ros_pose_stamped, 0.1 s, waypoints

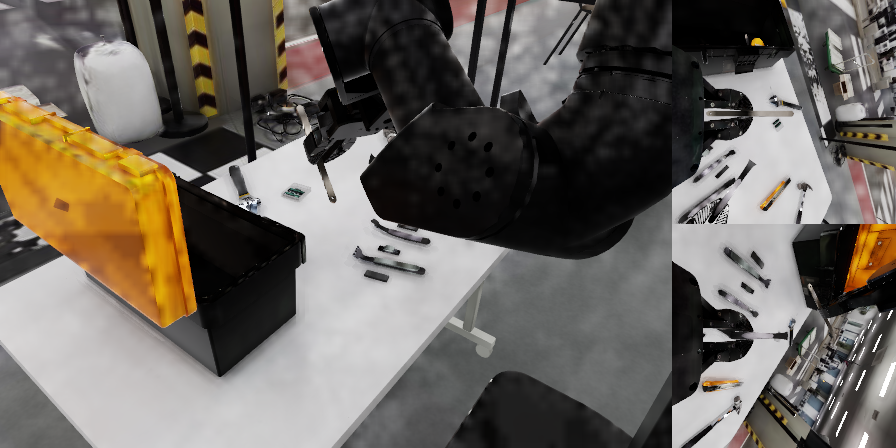R 317 -50 107, 89 18 -41, 36 -84 41, 15. L 427 118 185, 63 -19 -75, -39 -91 -10, 12. Camera -36 663 544, 51 -65 -57, -79 -62 0
right_pose: {position: {x: 0.3166, y: -0.0499, z: 0.1072}, orientation: {x: 0.794, y: 0.276, z: 0.537, w: 0.072}}
right_gripper: {position: 0.0147}
left_pose: {position: {x: 0.4267, y: 0.1177, z: 0.1849}, orientation: {x: 0.912, y: -0.206, z: 0.354, w: 0.026}}
left_gripper: {position: 0.0121}

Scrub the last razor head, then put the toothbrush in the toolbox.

right_pose: {position: {x: 0.3164, y: -0.0503, z: 0.1067}, orientation: {x: 0.793, y: 0.277, z: 0.538, w: 0.072}}
right_gripper: {position: 0.0000}
left_pose: {position: {x: 0.4469, y: 0.1321, z: 0.1982}, orientation: {x: 0.909, y: -0.194, z: 0.368, w: 0.022}}
left_gripper: {position: 0.0089}
